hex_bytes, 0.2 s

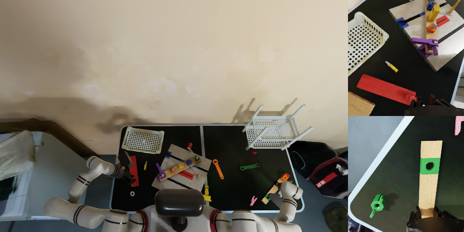R 665 1310 235, 26 94 23, -67 0 75, 32. L -243 1177 254, 33 94 1, 51 -17 -85, 22. Camera 1329, 0 87 50, 100 0 0

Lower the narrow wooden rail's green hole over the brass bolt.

7F88078047FD7F5800FFF800800800800800800A89
